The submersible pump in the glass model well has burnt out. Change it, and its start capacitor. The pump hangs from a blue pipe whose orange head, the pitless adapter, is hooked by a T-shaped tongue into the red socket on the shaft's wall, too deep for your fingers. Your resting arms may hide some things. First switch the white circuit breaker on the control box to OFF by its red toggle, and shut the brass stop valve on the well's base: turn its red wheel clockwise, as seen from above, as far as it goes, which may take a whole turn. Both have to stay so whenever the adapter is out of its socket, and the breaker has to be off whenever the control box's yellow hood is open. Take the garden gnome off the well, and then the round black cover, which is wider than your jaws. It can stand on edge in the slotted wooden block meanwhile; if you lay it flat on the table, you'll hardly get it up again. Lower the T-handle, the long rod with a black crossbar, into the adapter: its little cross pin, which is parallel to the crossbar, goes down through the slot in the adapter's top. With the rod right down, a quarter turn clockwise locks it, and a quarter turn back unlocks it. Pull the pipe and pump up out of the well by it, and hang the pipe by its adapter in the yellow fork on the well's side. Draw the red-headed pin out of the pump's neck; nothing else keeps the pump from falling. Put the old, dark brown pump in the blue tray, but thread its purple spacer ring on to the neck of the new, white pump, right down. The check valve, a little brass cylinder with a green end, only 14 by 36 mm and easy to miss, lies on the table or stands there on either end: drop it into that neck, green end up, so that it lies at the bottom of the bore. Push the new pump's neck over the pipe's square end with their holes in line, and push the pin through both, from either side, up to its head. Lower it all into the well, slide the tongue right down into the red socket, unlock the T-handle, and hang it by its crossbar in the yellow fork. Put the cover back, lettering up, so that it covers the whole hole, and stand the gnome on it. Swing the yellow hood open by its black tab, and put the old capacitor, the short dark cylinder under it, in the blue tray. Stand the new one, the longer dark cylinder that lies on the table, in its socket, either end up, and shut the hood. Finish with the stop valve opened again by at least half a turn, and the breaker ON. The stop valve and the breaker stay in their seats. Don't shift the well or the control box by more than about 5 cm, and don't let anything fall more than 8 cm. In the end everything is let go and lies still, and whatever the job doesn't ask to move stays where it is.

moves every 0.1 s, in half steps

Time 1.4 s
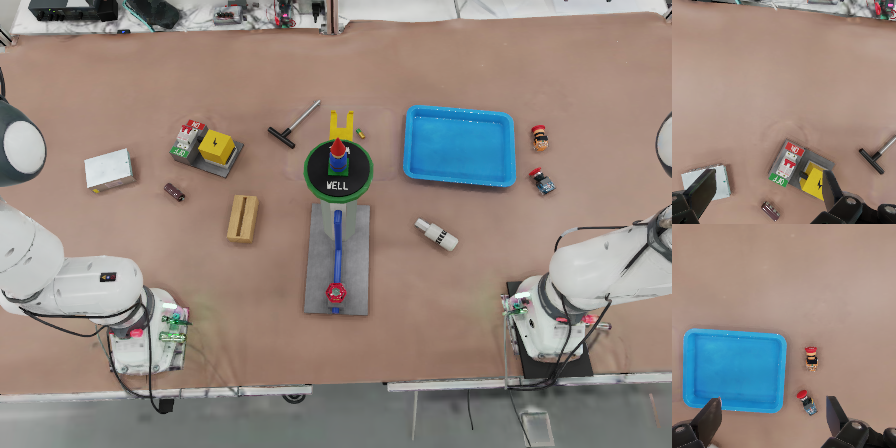C568 R631667448500600502600500499083e633615328 L371671455503599514599495513084e369617327

R500500500500458500492 L506530494498504500460
R500500500500414498492 L512558490498510502460
R500500500500416498493 L512560490498510502460
R500500500500414498500 L516572489498514502460
R500500500500410498500 L519576485498518502460
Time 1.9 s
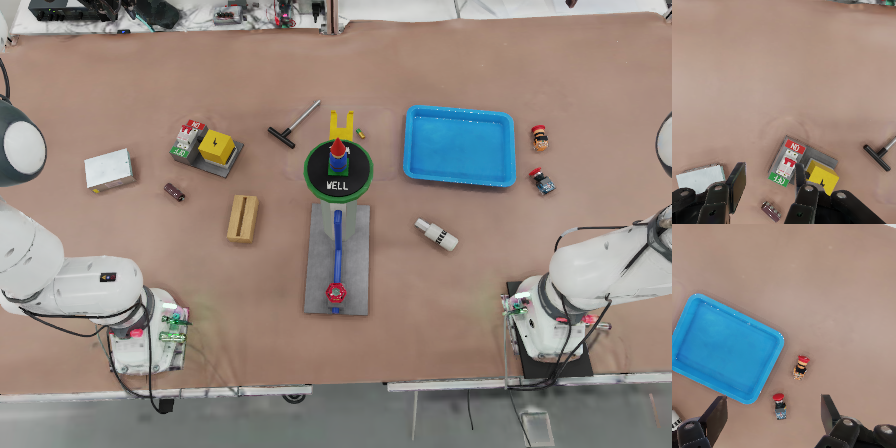C568 R631667448500600502590499543076e633615328 L372681454503599511599496510033e369617327

R498500498500402498500 L521584483500520502460
R498500498500398500500 L521590479500522502474
R498500498500398500500 L523592477498522504489
R498500498498398500500 L521588475498522504500
R498500498498398500500 L521586477498522504500
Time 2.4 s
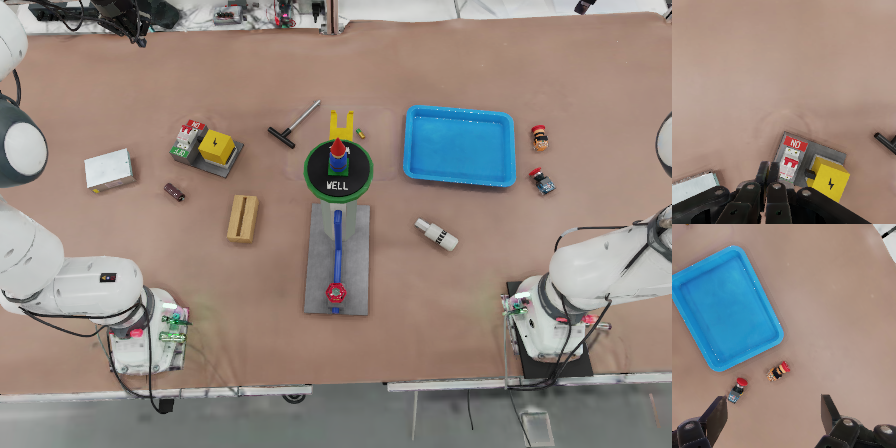C568 R632667448501600503544497590076e633615328 L376699451504600508600496500000e370617327

R498500496498396500500 L519588479500522504500
R498500496498396500500 L519590481500522504500
R485506477498420500500 L519592481500522504500
R472514457498444502500 L519592483498522504500
R458522440498460502500 L519592485498522504500
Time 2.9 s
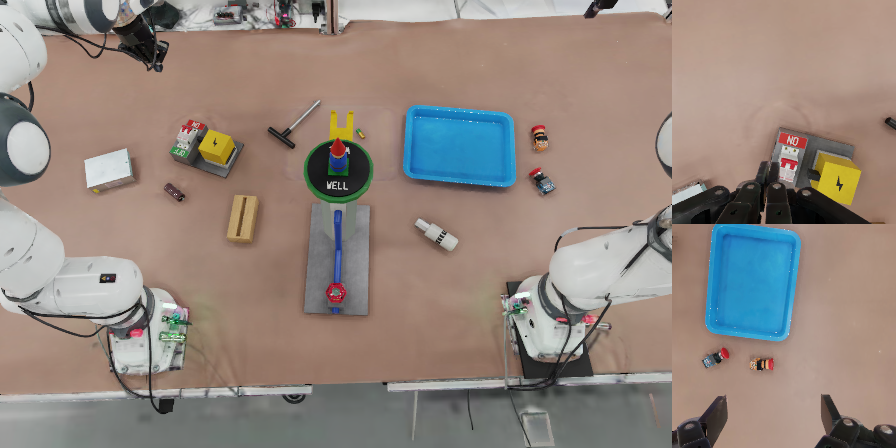C568 R630669447501600502492498600076e633614327 L379716447504600505599497489000e370618328

R445524420498464502500 L516590487498522506500
R439524410502464502500 L516588489500520506500
R438524402504464502500 L516586489500520506500
R453518418504472502500 L512564490500518504500
R455522416504472502500 L510564490500518504500
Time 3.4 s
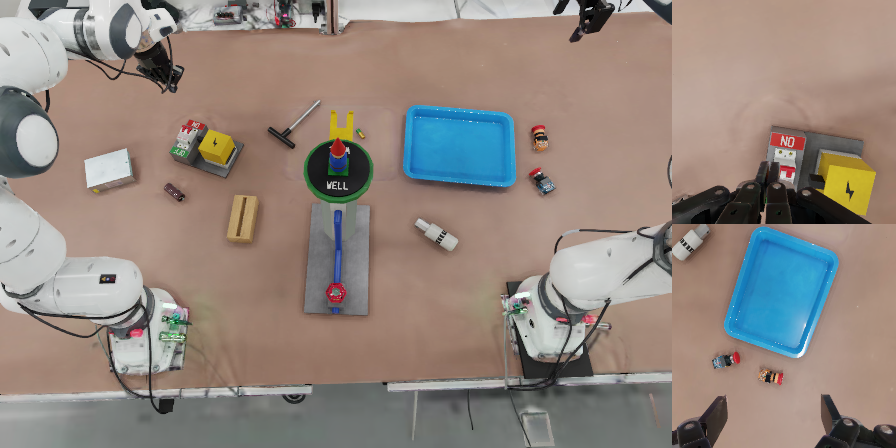C568 R621674435501600500472500596076e632612316 L383733444503600502598498481000e371620333

R455524416504470502500 L510566490500520504500
R449528412504468502500 L512576490500520504500
R457522426504474504500 L512564492500518504500
R455522424504474504500 L514568493500518504500
R451524420504470504500 L514570493500520504500
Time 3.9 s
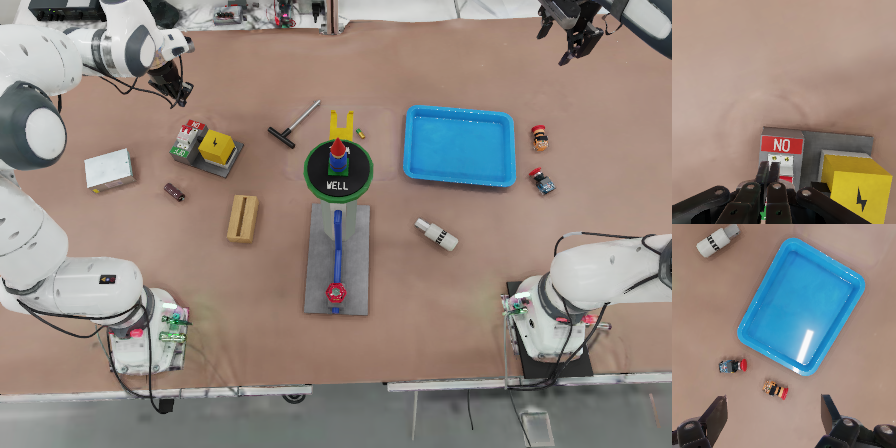C568 R613679423501600499456501590076e633612306 L385745442502600500596498473000e371622337

R445526414504468504500 L516576491500520504500
R453520426506474504500 L512562490500518504500
R451520424506474506500 L508540496500514504500
R449522420504470506500 L504516500502510502500
R443526414504468506500 L500500504502508502500
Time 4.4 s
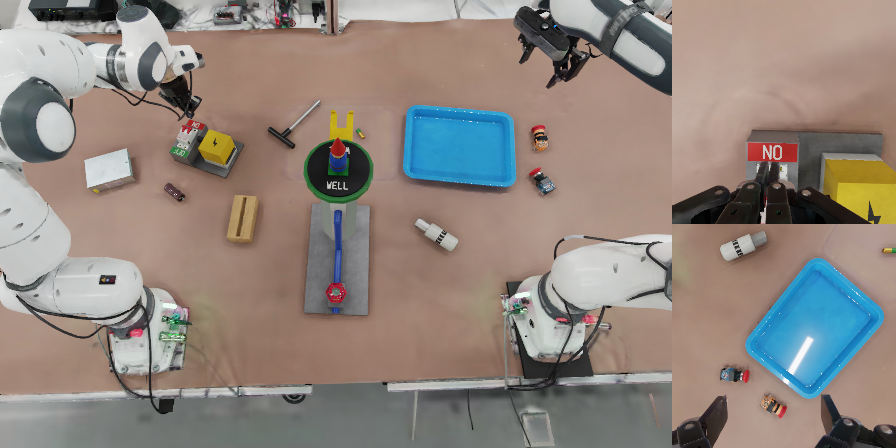C568 R605684412502600499441502581076e634612296 L387755440501600498595498468000e372625342

R453520428504474506500 L500494504504508502500
R453522424504472506500 L500494504504508502500
R451522422504470506500 L500494504502508502500
R445526414504468506500 L500494502502506502500
R455520428506474506500 L500494502502506502500
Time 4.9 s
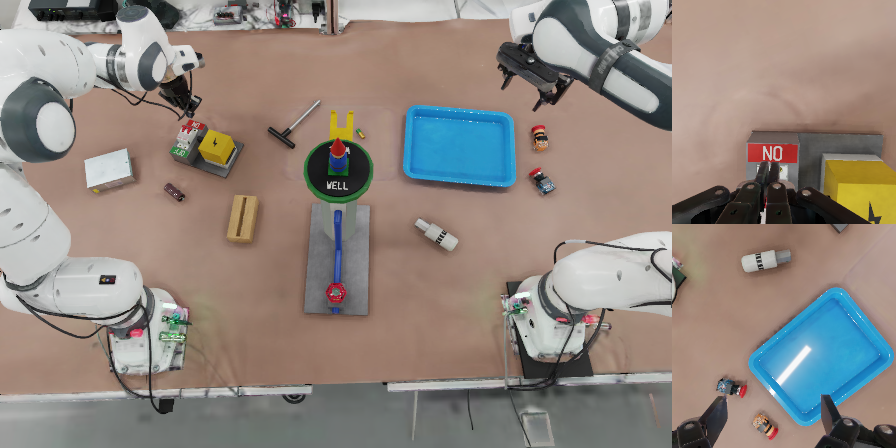C568 R596689400502600499427502569076e636614288 L387755440501600499595498468000e372625342

R453520426506474506500 L500494502502506502500
R453520422504472506500 L500494502502506502500
R447524416504468506500 L500494502502506502500
R455518428504474506500 L500494502502506502500
R455520426504472506500 L500494502
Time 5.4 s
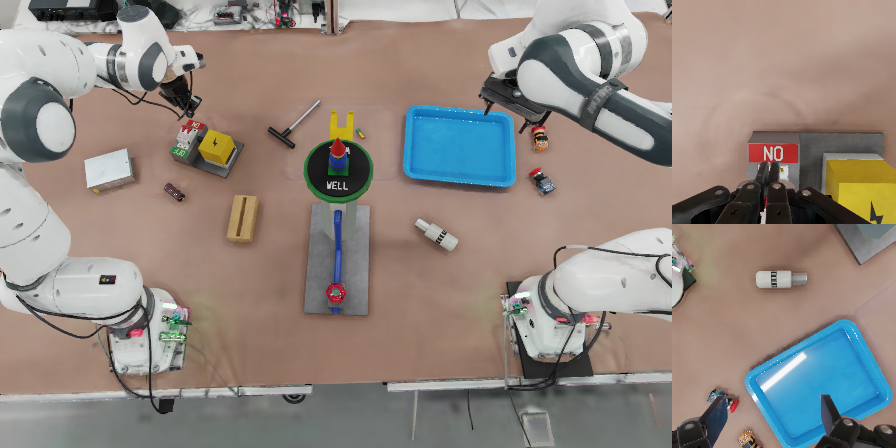C568 R588694388502600499417503555076e640616282 L387755440500600499594499466000e372625342

R453522424504470506500 L500494502
R447526418504468508500 L500494502
R457520430504474508500 L500494502
R457520428504474506500 L500494502
R457520424504472506500 L500494502
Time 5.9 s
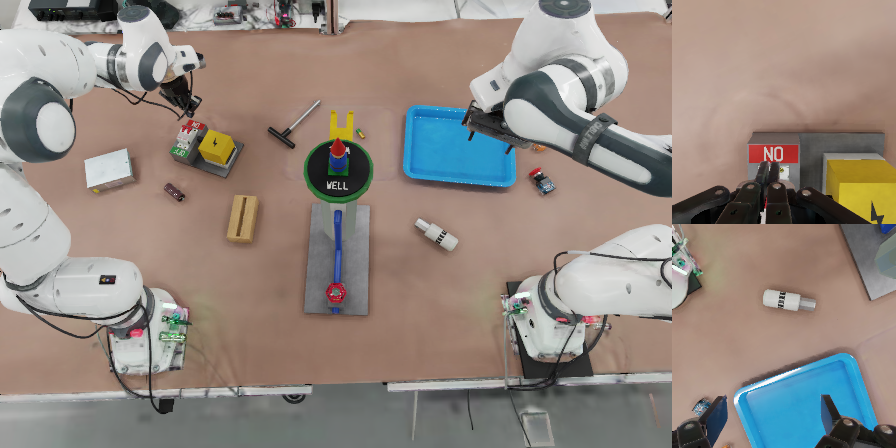C568 R579699377502600499408503540076e644617278 L387755440500600499594499465000e372625342

R449524418504468506500 L500494500
R459518430504474506500 L500494500
R459520428504472508500 L500494500
R457522426504470508500 L498494500
R451524418502468508500 L498494500
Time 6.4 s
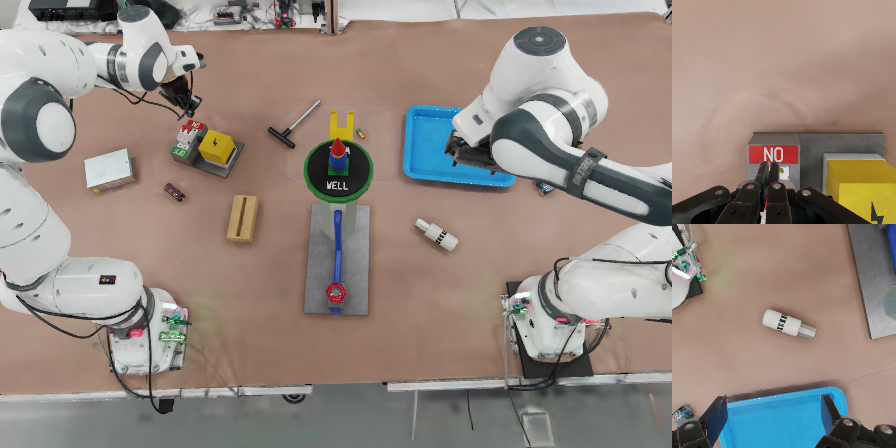C568 R571704365502600499403503523076e647619276 L387755440500600499594500465000e372625342

R460520433504474506500 L498494500
R458520432504474506500 L498496500
R455522430502472506500 L498496500
R449526422502468508500 L498496498
R458520436502474506500 L498496498
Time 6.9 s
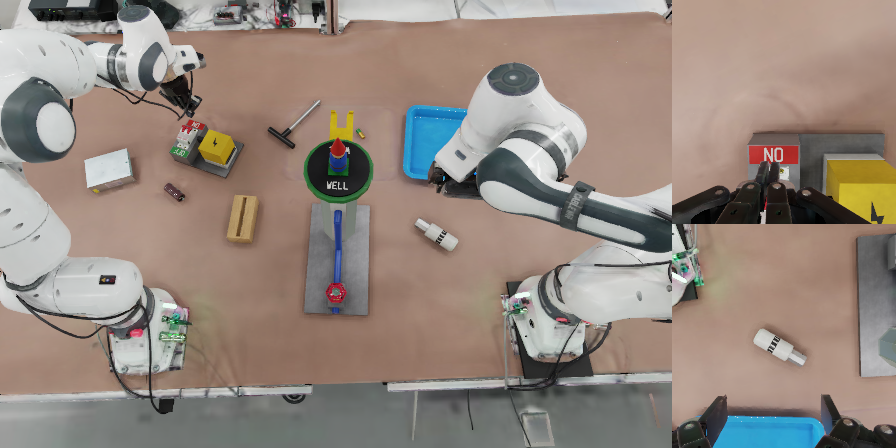C568 R562709353503600500400503506076e650619276 L387755441500600499594500465000e372625342

R456524436502472506500 L498496498
R452528436500470506500 L498496498
R445534430500466506500 L498496498
R454528442500474506500 L498496498
R448534442498472504500
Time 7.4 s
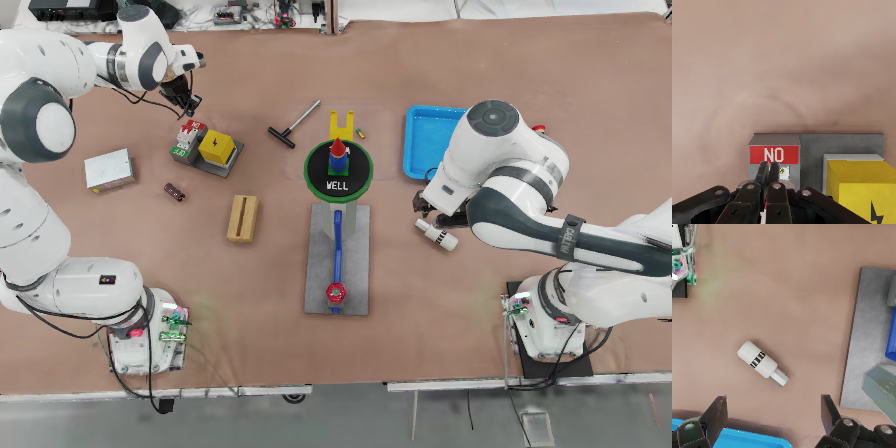C568 R555713342502600502401502488076e651619277 L387755441500600500594500465000e372625342

R442536442496470504500
R432542435496466502500
R444536446496474502500
R442538444496472502500 L498502496
R436536444496470502500 L498502496
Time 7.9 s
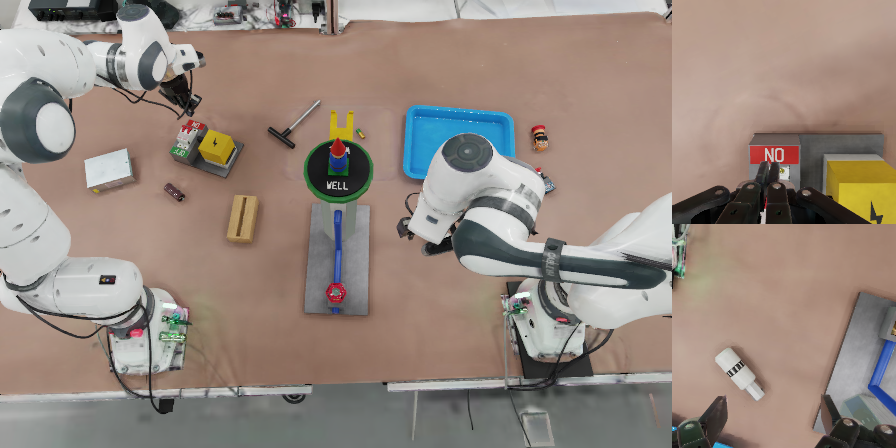C568 R546720333502600503404502470076e648617282 L387754441500600500594500465000e372625341

R426538435496466502500 L498502496
R438528448494474502500 L498502496
R434528446494472502500 L498502496
R430530443494470502500
R424536437496466500500
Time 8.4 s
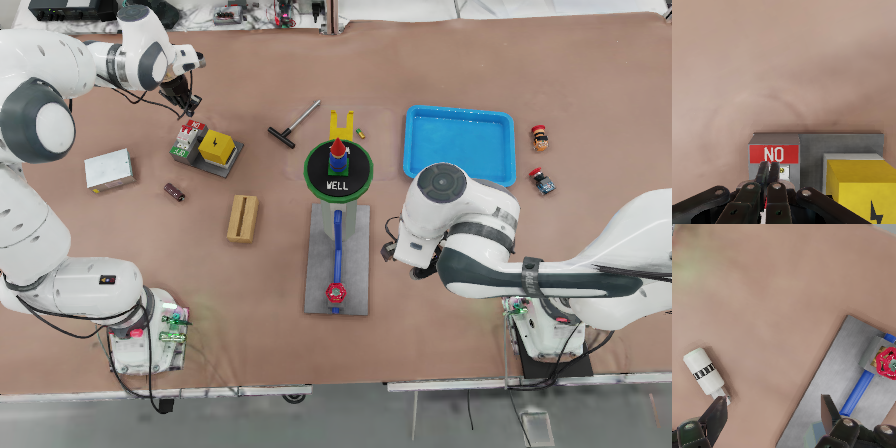C568 R537727324500600503411502454076e641614287 L387755441500600500594500465000e372625341

R438528448496472500500
R436530450496470500500
R434532452498468500500
R426536445500464500500
R440528454500472498500
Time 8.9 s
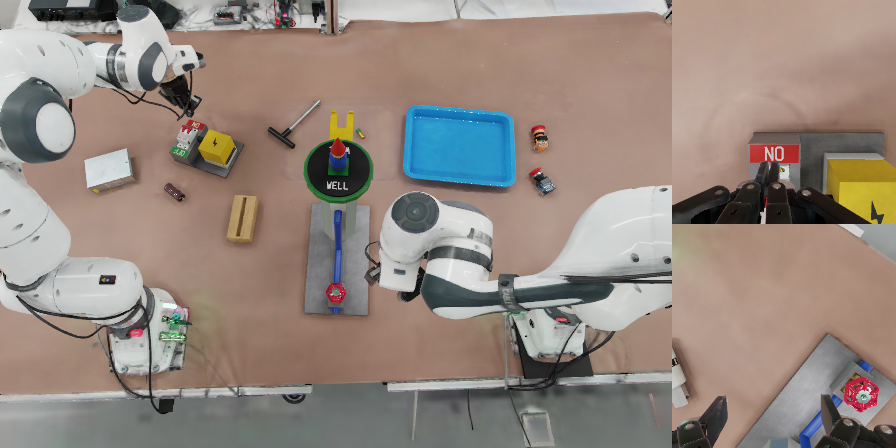C568 R527734315500600503421502438076e632613293 L387755440500600500594500465000e372625341

R434532454498470498500
R428536457498468498500
R418540455498464500500
R409548459498462500500
R405554467496460498500
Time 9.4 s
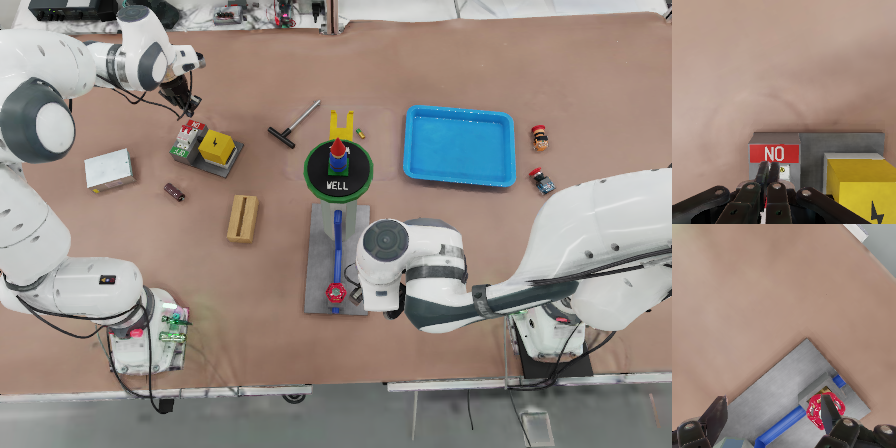C568 R516741308500600505435504424076e619613302 L387755440500600500594500465000e372625341

R407554475496462498500
R427540481494472498500
R432534488494476500500
R440526496496478500500
R446520502498480500500
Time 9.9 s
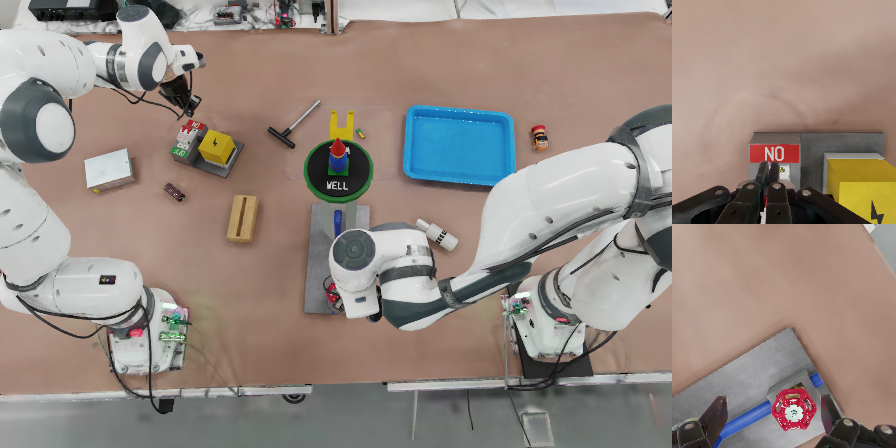C568 R506749306501600503449503414076e605617312 L387755440500600500594500465000e372625341

R452518504500482500500
R456516504500486500500
R462514505500488500500
R466512503500488500500
R468510503500488500500
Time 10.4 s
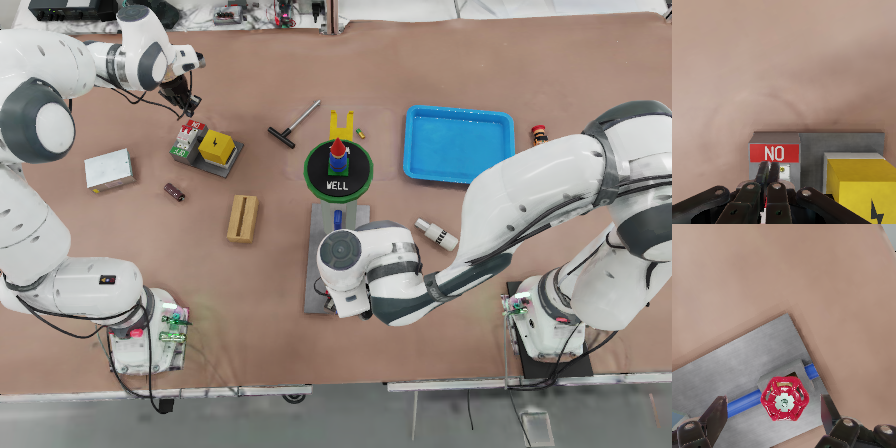C568 R500752307501600503455503411076e599620316 L387755440500600500594500465000e372625341

R470508503500490500500
R470508503500490500500
R474506503500492500500
R480504501500494500500
R484502499
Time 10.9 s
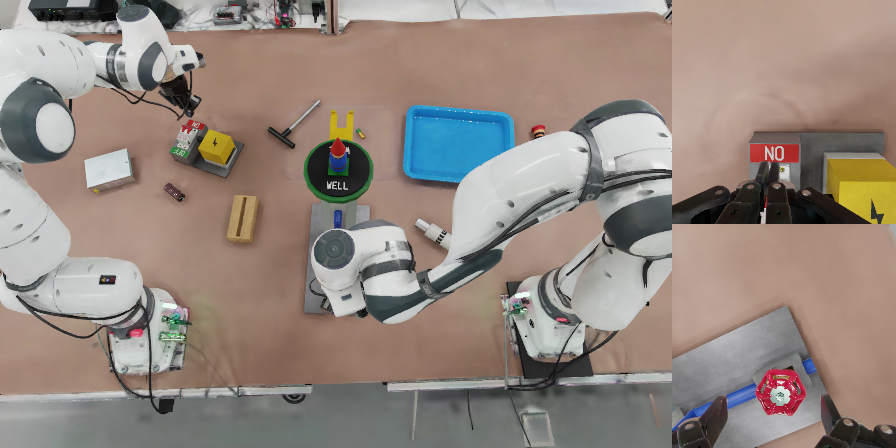C568 R498753308501600503458503409076e596622318 L387755440500600500594500465000e372625341

R486498499
R488498502
R488496502
R488498502
R488498502
R488498502
R488498502
R488498502
R490498502
R492500500
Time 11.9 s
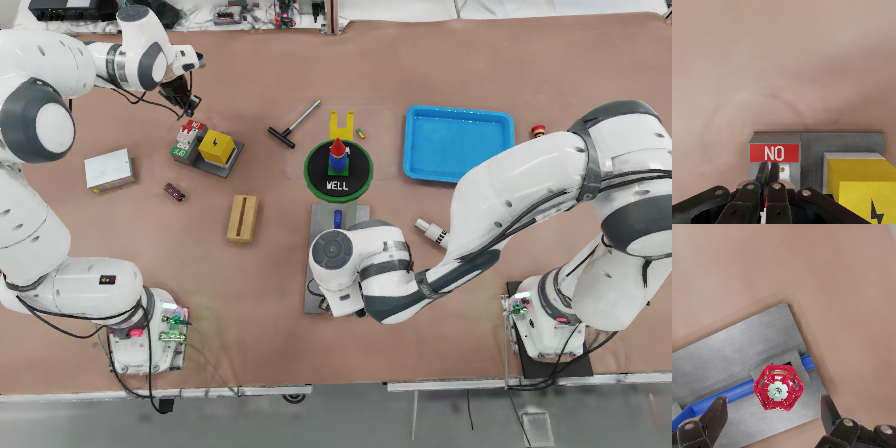C568 R497753308500600503459503409076e596622318 L387755440500600499594500465000e372625341

R498500500
hold
hold
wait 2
R502504502500486498500 L500516500
R502510502500472498500 L502534500
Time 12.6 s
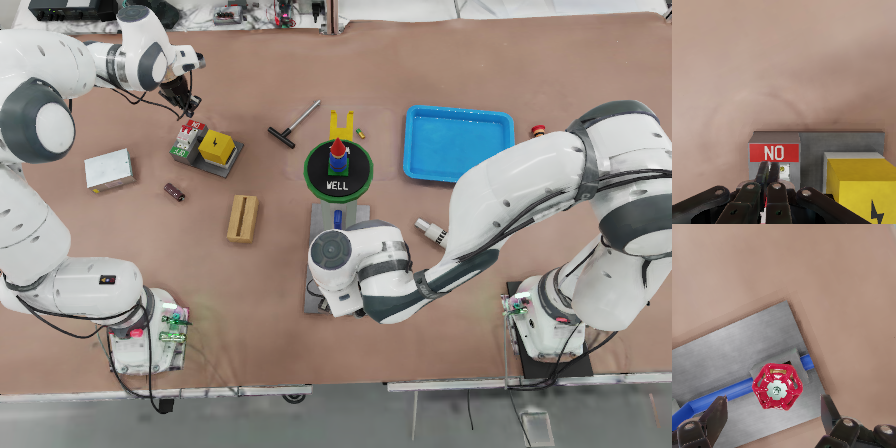C568 R496753308500600503463503407076e595622318 L387755440500600499594500465000e372625341

R500518500500464498500 L500548496
R500522500500460498500 L500558498
R498530498500460498500 L498550498
R496534496498462500500 L498540500
R494528496496472502500e485518539 L498528504
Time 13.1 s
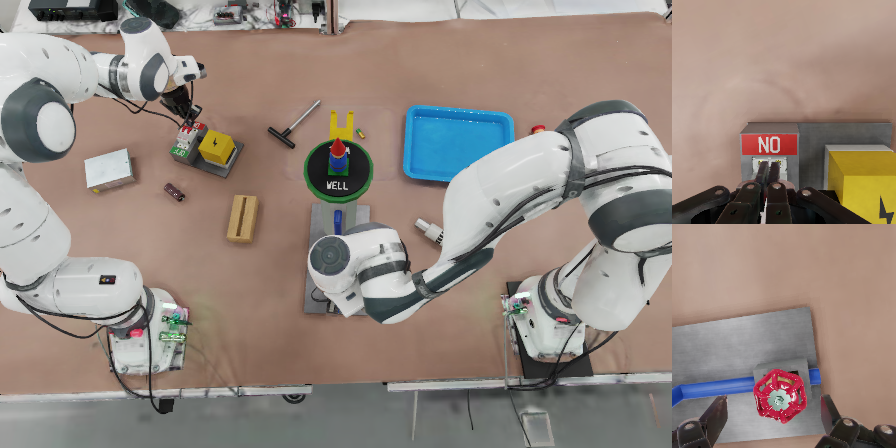C568 R497758308502600505487506401076e593624320 L386760436500600498594499465000e372625342

R492526494496482502500e486518544 L498520508
R492520496496492504500 L498516510
R492518496494496504500 L498516508
R492518494496500504500 L498516506
R494516490e493516536 L498514504
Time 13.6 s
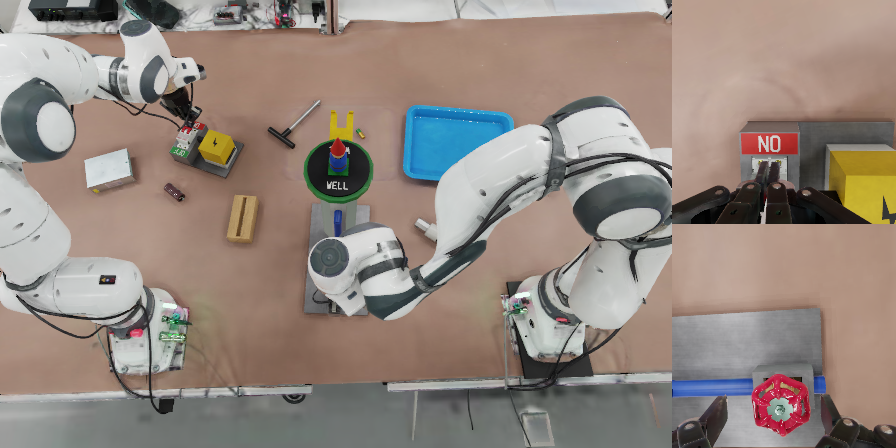C568 R497762309502600506495506400076e590627325 L386761435500600498594500465000e372625342

R494516490e493518538 L496514500
R494512490494504504500 L496514500
R496506492494504502500 L496512500
R494500492494504504500 L496512500
R496496490496504504500 L496512500
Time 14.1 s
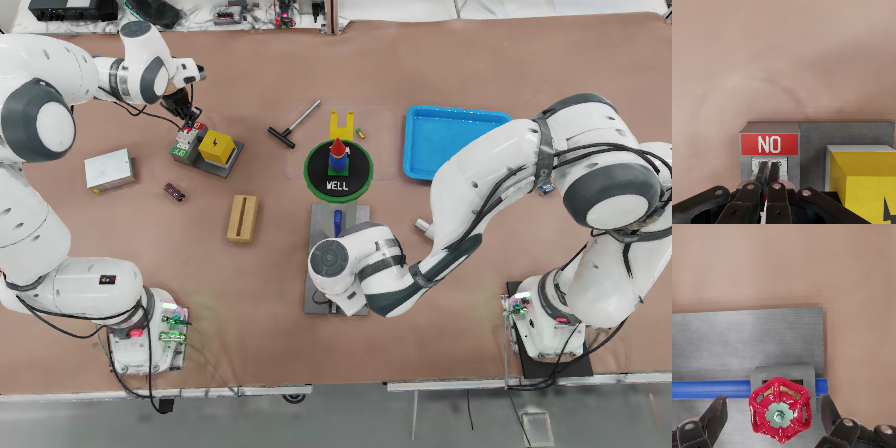C568 R497765309502600505495505400076e589629329 L386761436500600499594500465000e372625342

R496494490 L496512500
R498494490 L496512500
R498494490 L498510500
R498494490 L498508500
R498496492 L498508500
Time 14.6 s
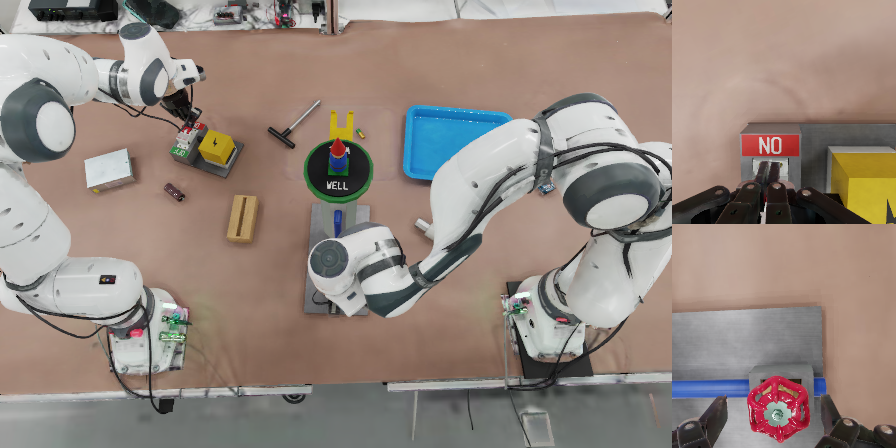C568 R496765309501600505495505400076e589629329 L385762436500600500594500465000e372625342

R498496492 L498506500
R500496494 L498506500
R500498494 L498506500
R500498494 L498506500
R500500494 L498506500
R500500494 L498506500
R500500494 L498506500
R500500494 L498506500
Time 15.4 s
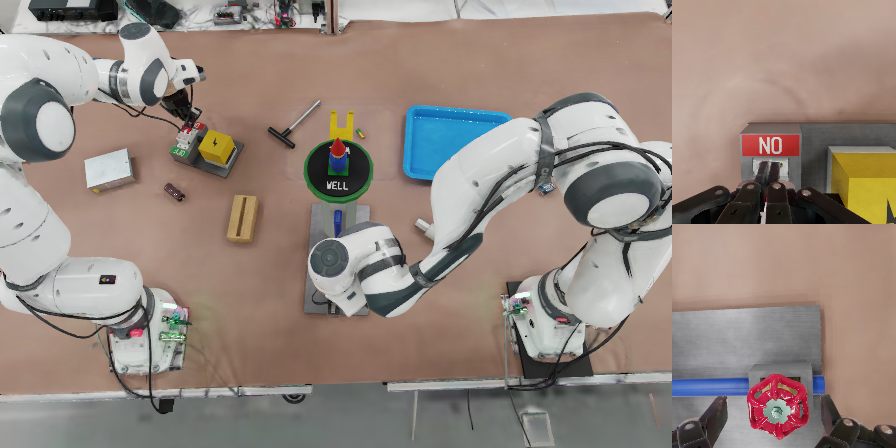C568 R496764308501600504495505400076e589629329 L385762436500600500594500465000e372625342

R500500494 L498506500
R502500494 L500506500
R502500496 L500506500
R504502496 L500506500
R506502498 L500506500
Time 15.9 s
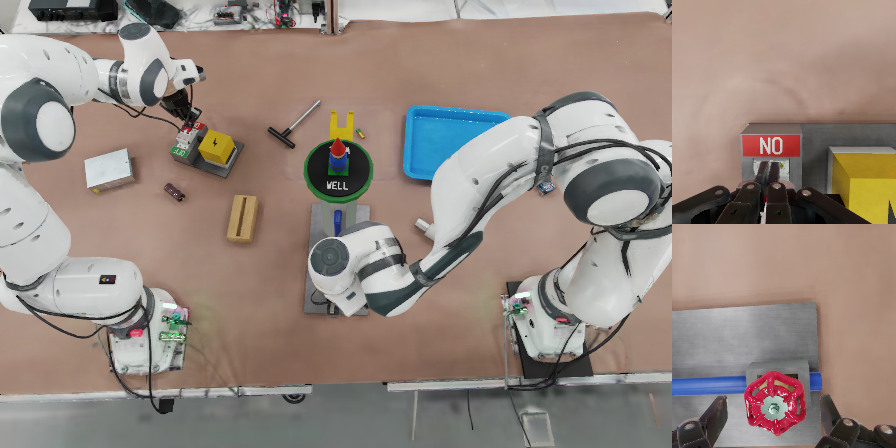C568 R496764308500600503494503400076e589629330 L385762436500600500594500465000e372625342

R506502498 L500504500
R506500498 L500504498
R506500498
R506500498
R506500498 L500498496
R506500496 L498494494500498500500
R506500496 L498492490
R508500498 L497488486
R508500500e503504518 L495486482
R508500500e505506522 L493484478
R508502500 L493482474
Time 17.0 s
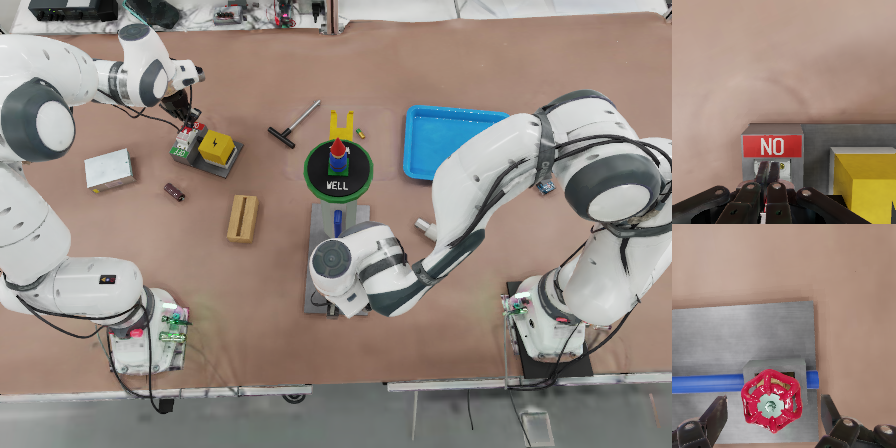C568 R495763307499600503494503400076e590629331 L385763435500600500594500465000e371625342

R508504502 L493482470
R510504502 L493480466
R508502500 L493478462
R508502500e500506512 L495478466
R508500500e500506512 L497480470
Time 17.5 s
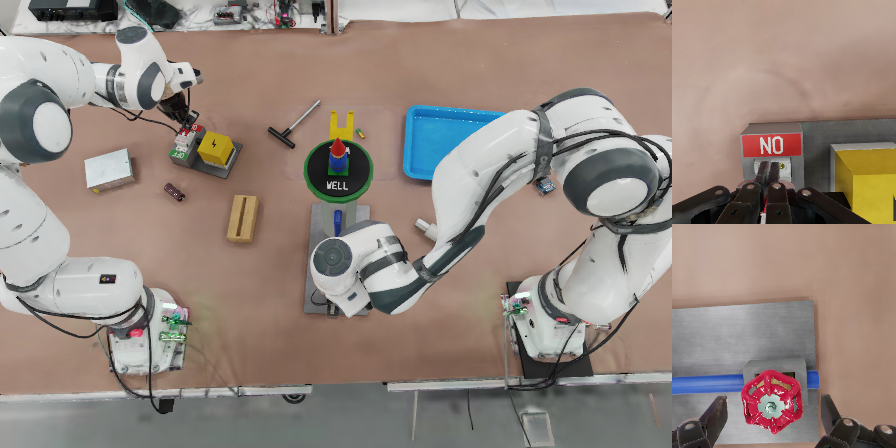C568 R495764307498600503494503400076e590630333 L383762433500600500594500466000e371624341

R510502500 L499480474
R510504502 L501480478
R510504502 L503480480
R510502502 L503480480
R510502502 L503480480
R508500502 L503480480
R510502502 L503480480
R508502502 L503480480
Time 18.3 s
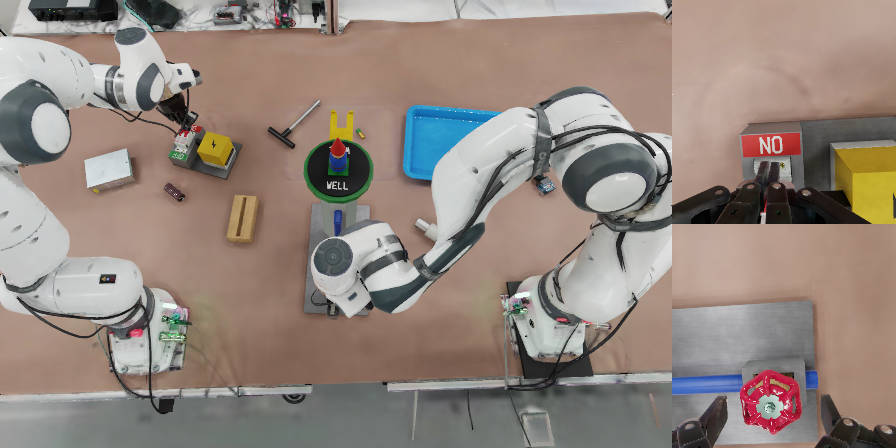C568 R495764307498600502494502400076e590631335 L383762432500600500594500466000e371624340

R510502502 L503482482
R510502502 L505484486
R510502502 L504486492
R510502502 L506490498
R510502502 L506494500
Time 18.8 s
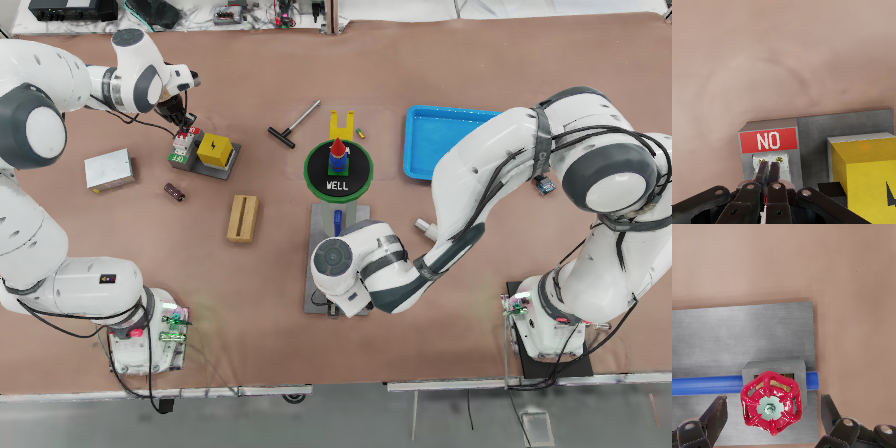C568 R496764307499600503494503400076e590631335 L383760430500600500594501466000e371622337

R508500502 L506496502
R504500502 L508496504
L508498504
L508498504
L508498504
L508498504
L508498504
L508498504
L508498504
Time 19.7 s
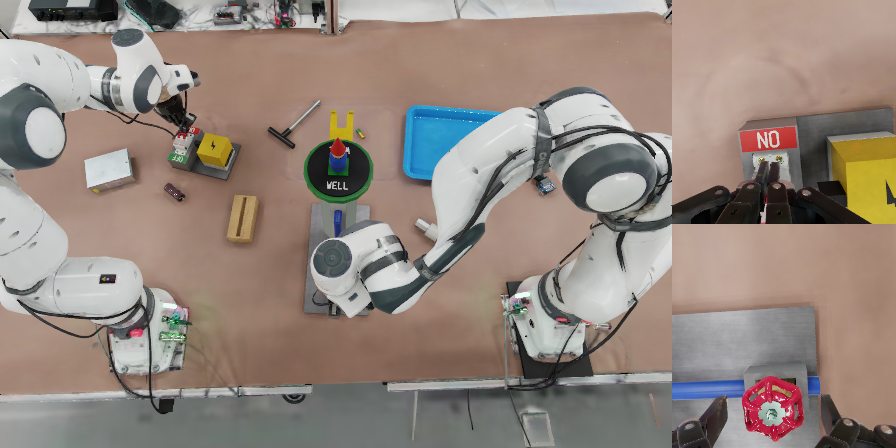C568 R497764307500600503494503400076e590631335 L382760430500600500594501466000e371622337

R498498500500500500460 L506496502
R498498500500500500460 L504496500
R498498500500500500460 L502496500
R498498500500500500460 L502496498
R498500498500500500460e499508516 L500496496
